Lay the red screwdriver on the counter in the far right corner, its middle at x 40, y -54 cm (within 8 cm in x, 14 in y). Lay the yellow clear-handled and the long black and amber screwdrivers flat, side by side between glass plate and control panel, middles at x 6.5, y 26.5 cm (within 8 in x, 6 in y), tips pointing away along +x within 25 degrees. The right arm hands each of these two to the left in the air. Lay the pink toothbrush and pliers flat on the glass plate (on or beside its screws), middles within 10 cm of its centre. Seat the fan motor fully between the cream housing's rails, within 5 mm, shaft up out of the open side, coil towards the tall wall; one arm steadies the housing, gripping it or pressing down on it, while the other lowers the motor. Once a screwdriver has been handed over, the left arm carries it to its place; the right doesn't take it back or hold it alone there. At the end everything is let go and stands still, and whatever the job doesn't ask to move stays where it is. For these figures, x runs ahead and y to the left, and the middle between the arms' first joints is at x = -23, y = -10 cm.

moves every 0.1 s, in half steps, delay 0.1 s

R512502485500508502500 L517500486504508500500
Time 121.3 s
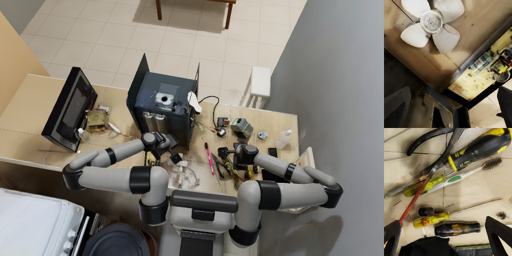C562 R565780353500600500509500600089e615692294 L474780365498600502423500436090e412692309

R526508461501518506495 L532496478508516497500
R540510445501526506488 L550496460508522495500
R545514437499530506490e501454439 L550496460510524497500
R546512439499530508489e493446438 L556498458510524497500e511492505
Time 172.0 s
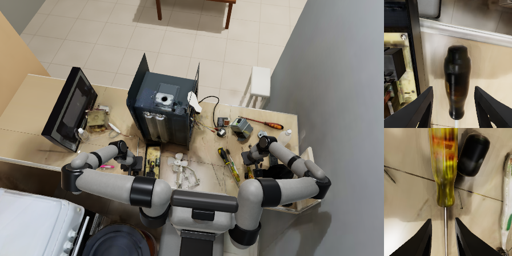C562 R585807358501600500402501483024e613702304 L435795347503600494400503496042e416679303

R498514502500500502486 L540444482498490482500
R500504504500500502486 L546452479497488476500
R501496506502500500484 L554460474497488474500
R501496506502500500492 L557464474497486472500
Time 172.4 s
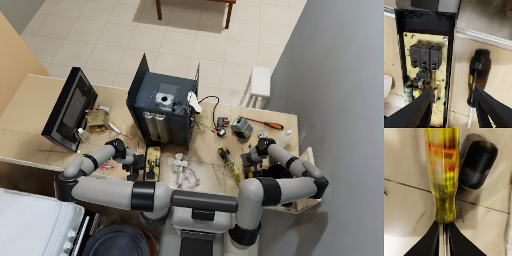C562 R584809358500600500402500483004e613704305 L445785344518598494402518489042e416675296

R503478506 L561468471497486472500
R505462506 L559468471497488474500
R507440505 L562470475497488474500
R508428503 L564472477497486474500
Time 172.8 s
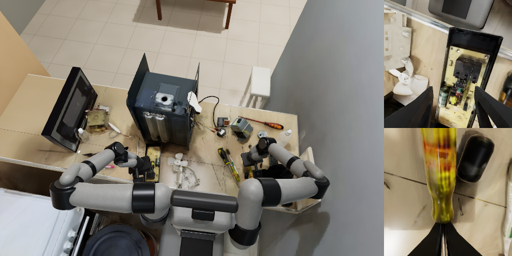C562 R584804359499600500402499482004e613701304 L458779338537593493408535480042e416673290

R496428496496502504497 L564474477499486474500
R479434488493502513497 L564474477499486474500
R456446483490500523497 L562472479497486476500
R442456480487502530497 L564472479497488476500
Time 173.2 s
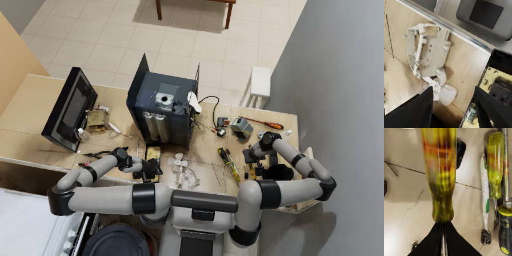C562 R580793357491599496402490484004e613696302 L471775333553584495418550472042e416673287

R435462477487502532497 L564474479499488474500
R435462477487500532497 L564474479497486474500
R433460477487500532497 L562476477497486474500
R435462475485502532497 L562476477497486474500
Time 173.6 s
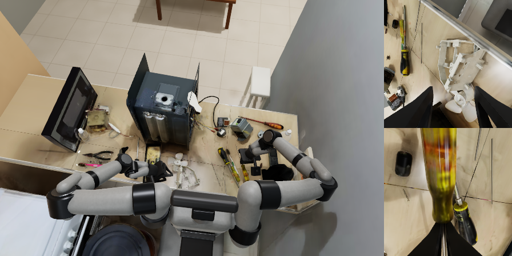C562 R568786352470594488406468487004e614695301 L485769329568573499431564465042e416673285

R431464475485502532497 L542484483498490484500
R431466477487500530497 L525488491499494490500
R425472478487500530497 L510494499500496496500
R421474478487500532497 L504496498
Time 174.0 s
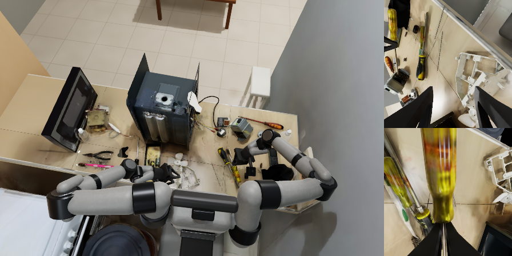C562 R555780348451585481414449493004e613696302 L491767327574567501438569462042e416673284

R421480478487500530497
R421482480487500528497
R420486485489500527497
R420490485489500527497
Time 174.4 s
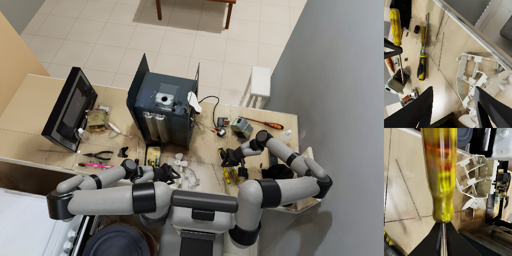C562 R541778345436573475425434497004e612701305 L491767327574567501438569462042e416673284

R420494483489500525497
R418494485488502523497
R420494487488502523497
R422494486488500523497
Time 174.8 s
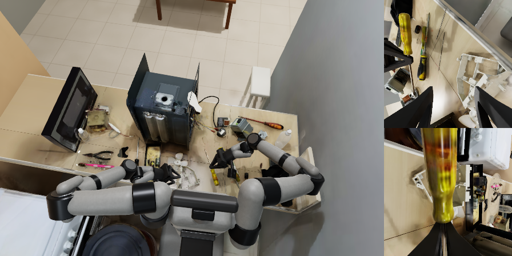C562 R525777343426560471436423503004e610708309 L491767327574567502439569461042e416673284

R422494488488502523497
R422496488488502523497
R422496486488502523497
R424496488488502523497
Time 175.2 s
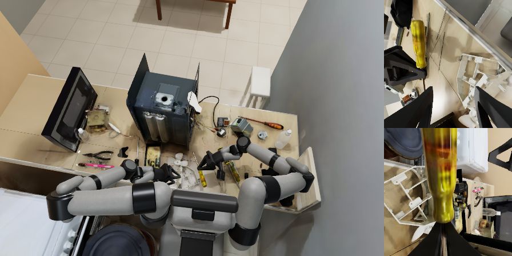C562 R510777341418547468449415508004e606717313 L491767327574567502439569461042e416673284

R453494493492500517497
R461494494493500513497
R459494496493502513497
R457494497493502513497
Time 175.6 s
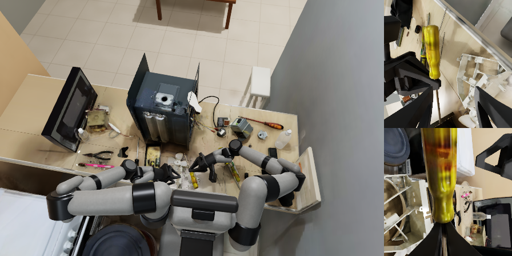C562 R501777339413537466457411513004e602724315 L491767327574567502439569461042e416673284

R465492496495500513497
R474492501497502510497
R478494502497502508497
R482496502497502506497
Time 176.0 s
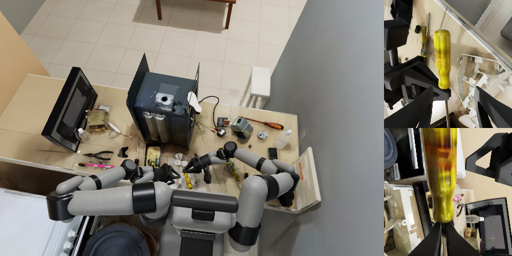C562 R495777338411530465463408516004e600728316 L491767327574567502439569461042e416673284

R484494502
R486494504
R488496503498500504497
R490498501
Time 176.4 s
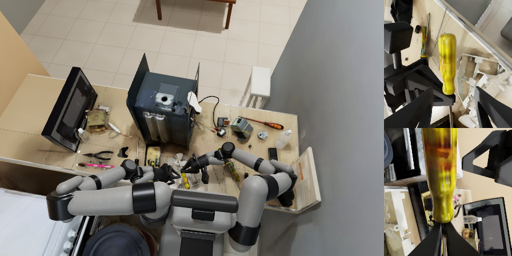C562 R493777338410528465465408517004e598730316 L491767327574567502439569461042e416673284

R488496499498500504497
R490494501
R496494500
R500494502
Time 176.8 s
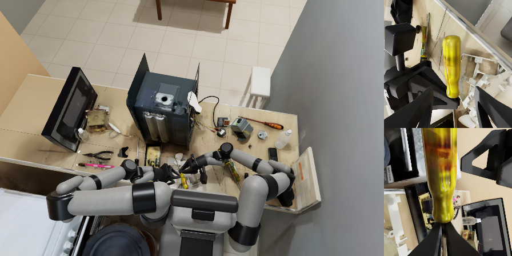C562 R491777338410526465466408518004e597731317 L491767327574567502439569461042e416673284

R500494504
R500496504
R500496502
R500496504
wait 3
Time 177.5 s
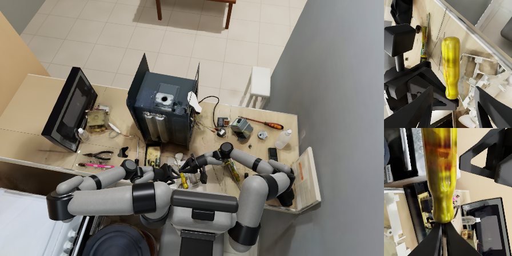C562 R491776338410526465466407518004e597731317 L491767327574567502439569461042e415674285

hold
L513512507498498500500
L523522510496496498500
L525522503494498499500
L520518500
L514516502
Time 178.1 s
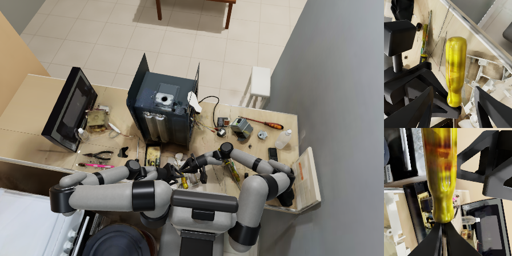C562 R491776338410526465466407517004e597731317 L495770328575566503441569458042e415676289

L516514500
L514512500
L510510501
L508508499
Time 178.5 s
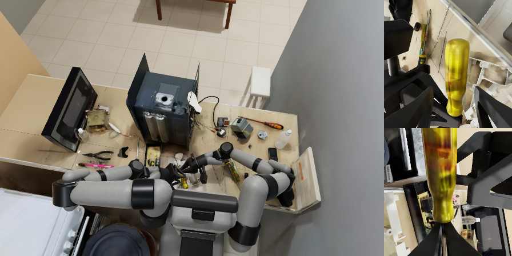C562 R491776338410526465466407517004e597731317 L497772328575567503441568458042e415677293

L506508499
L508510499
L510510499
L508508499
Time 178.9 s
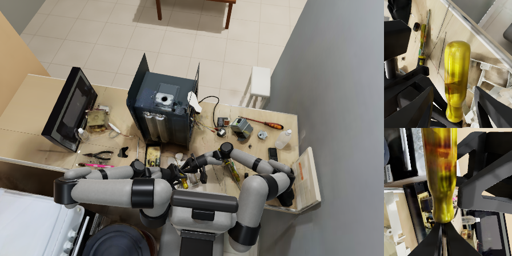C562 R491776338410526465466407517004e597731317 L499773329574567503440568458042e415678295

L504504498500502500484
L502504500500502500484
L500504500500502500492
hold
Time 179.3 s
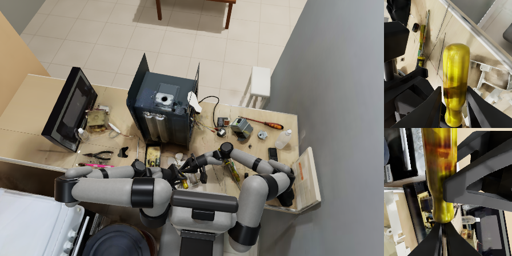C562 R491776338410526465467407518004e597731317 L499774328574567502440568458025e415679296

hold
hold
L500500500500500500475
L500500500500500500475
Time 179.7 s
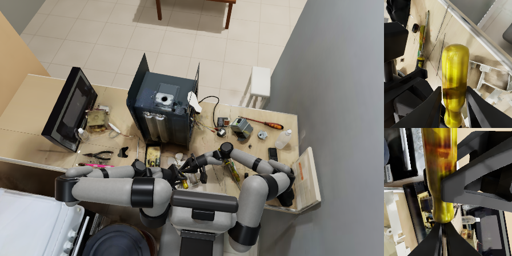C562 R491776338410526465467407518004e597731317 L499774328574567502440568458020e415679296

L500498500500500500481
L500498500500500500481
L500500500500500500481
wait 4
R500500498500500500527
R500500498500500502527
R500500500500500500519
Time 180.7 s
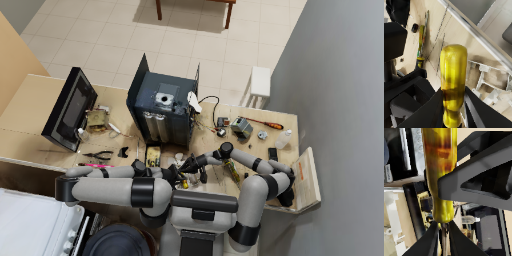C562 R491776338410526465467407518027e597732317 L499774328574567502440568458020e415679296

hold
hold
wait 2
R519494506
R538490514
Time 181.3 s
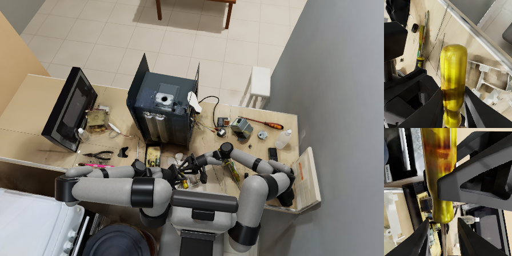C562 R492776338410526465467407518029e598731316 L499774328574567502440568458020e415679296

R559486524 L480504504501504508490
R566482531 L461508508502506514490
R570486531500506496500 L437512517502508520490
R568490531497510492500 L430512524503510524490
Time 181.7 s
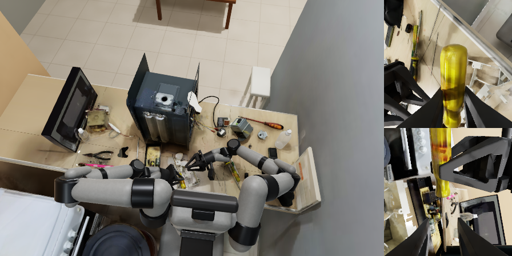C562 R503774343410527466466408518029e602726315 L493776329570572499434563460020e415677294

R570490531495512489500 L428512522503512526490
R568490533495514487500 L430510520505512524490
R570496533494516485500e526462479 L428512520505510524490
R571500528494516483500e524464477 L426512520503510524490
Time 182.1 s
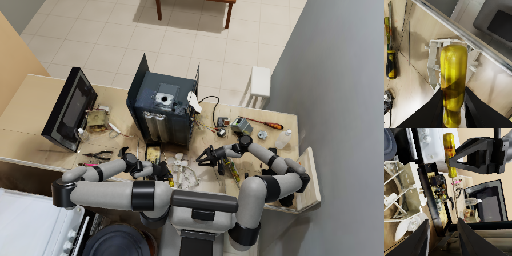C562 R517772349409533474461411525029e607718312 L479779332556582495421552466020e415675292

R571500528494516485500 L428510520503512524490
R571500528494514485500 L428512522503512526490
R570498529494514485500 L430512520503512524490
R569498527494514483500 L432510520503512524490
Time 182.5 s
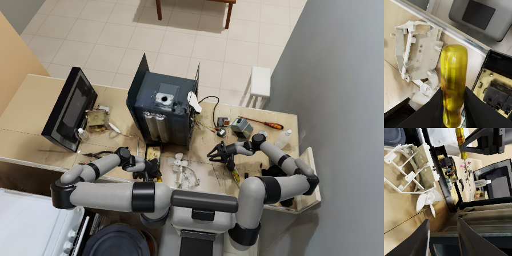C562 R528772355410540481456416532029e610712309 L466781335543590492412540473020e416674292

R568498529494516481500 L434510519503512524490
R566496535494520481500 L434510521503514524490
R559498544492524479500 L432512523502514522490
R556500552491526475500 L434514523502514522490
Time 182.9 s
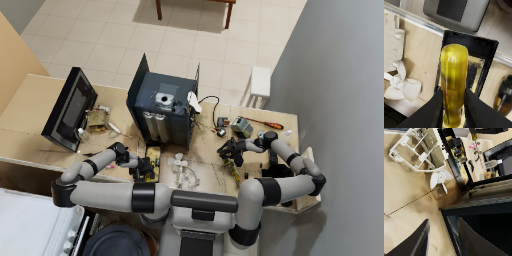C562 R542771362415552491450425544029e611703307 L450784339525596490404523482020e416674294

R544498558491526473500 L436516525502512520490
R537496560491528471500 L438518525502514518490
R525498560491528471500 L439522529502514516490
R518498558491526473500 L445524526499514512490
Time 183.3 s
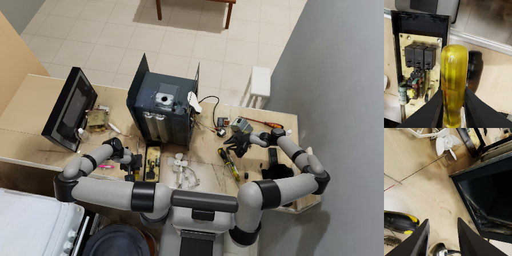C562 R550772374426568503447439559029e610696307 L436788345511599491401510491020e416676298

R510498555491526475500 L447526528497514512490
R502496556491526475500 L447526530497512512490
R498498555489526473500 L455536527499512508490
R494496553489524475500 L460544524499512508490
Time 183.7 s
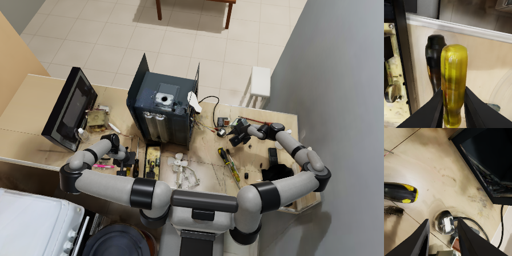C562 R554772386443581512451454574029e608691309 L425793351502599490400502499020e417680306

R491498551489524475500 L479560512498506504490
R493500549489524475500 L497568510
R491500547489524475505 L504558502
R491502547489526475505 L502544500
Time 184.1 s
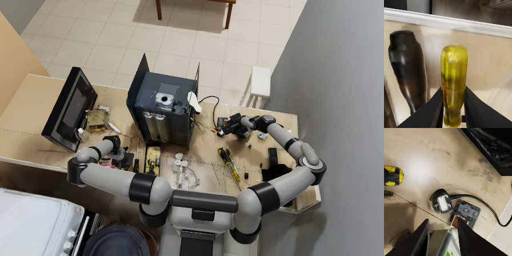C562 R553772397461591515458468585031e604689314 L422805351500599488400500502020e418686312

R494504537492520479500 L503528506
R493504527492514485500 L501518508
R497506530490518481505 L503508508502502500514
R496508541489526475505 L500504504502502502513
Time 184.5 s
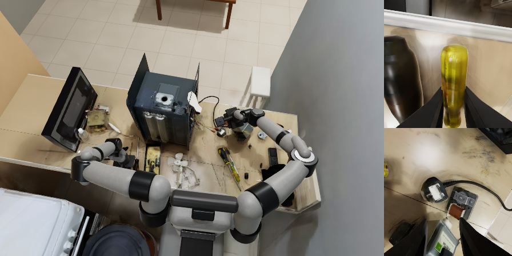C562 R554774404477596514468479592035e597689322 L422809352500599489400500502020e418689314

R487504546489526475507 L500502504500502500511
R483504544489524475505 L500502504
R487506546491524475508 L502502504
R487504550491524475506
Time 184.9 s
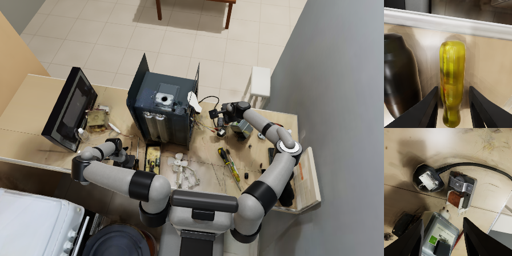C562 R553776413497600509485491598043e585691331 L422809352500599489400500503031e418689315

R485512546491526475508 Le493504495
R484520542491524477505 Le493504495
R482520522493512487500 L495500490
R487526507493506493500 L491502487
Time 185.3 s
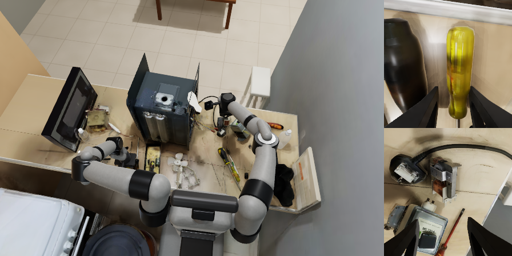C562 R552778422514599503499497600050e571695339 L423809353501599490400501503031e417690315

R499526506495506494500 L496498498
R505528506497506494500 L500498504
R500524504498506496500
R494516503498504496500
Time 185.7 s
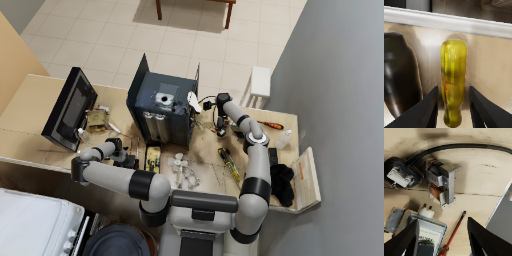C562 R553783423518598501503498600050e564699341 L422809353500599489400501503031e417690314

R496512502
R498512500
R500512500
R500512498
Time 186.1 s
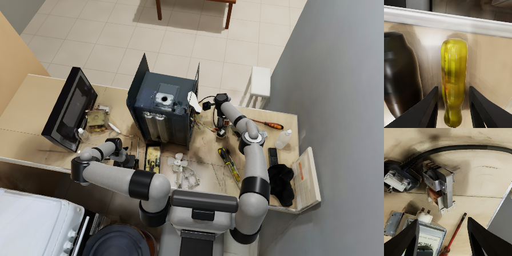C562 R553785424519598500505499600050e561700342 L422809353500599489400501503031e417690314

R498512500
R498510500
R498506500
hold
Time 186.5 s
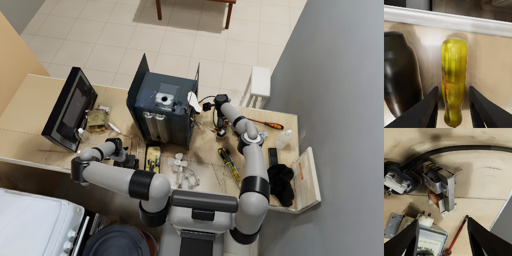C562 R553786424519598500505499600050e560702342 L422809353500599489400501503031e417689314

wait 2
R502518502497500494500 L500478500
R504536502495498490500 L502456500
R501556494493496493500 L506438501504498500500
R499564490493496495500 L510428503508496497500
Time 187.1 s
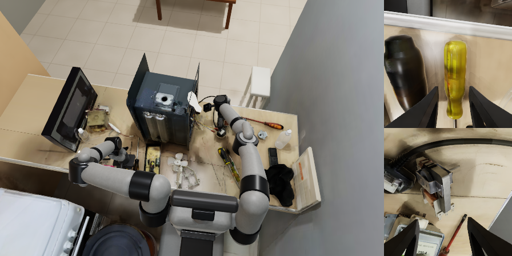C562 R555792425524597499504500600050e556705343 L423802353500600490400500503031e417686310

R503558492 L519430494507496493500
R503552492 L523434491507496491500
R501534494 L523450493507496491500
R501522494 L519464494507496493500
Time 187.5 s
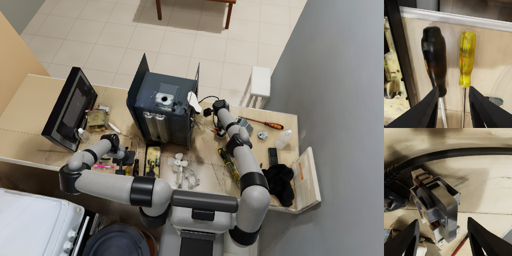C562 R557801424526597498504501600050e552711344 L427791352505600494400505502031e416679303

R498508498498500500491 L531462489509494489500
R498502498498500500491 L543452487513494487500
R500502498498500500460 L548444493516494484500
R500502500500500500460 L546446493516492484500
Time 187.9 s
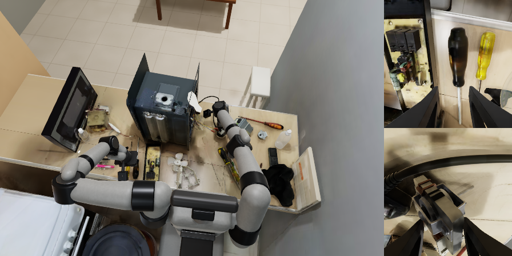C562 R556802424526597497503502600036e553713344 L436781349514599502401514500031e416674292

R500488498500500500465 L547448491516492484500
R500472496498500500465 L549448491516492484500
R500452500500502502466 L548446493516492484500
R500438504502500500468 L546448493514494484500
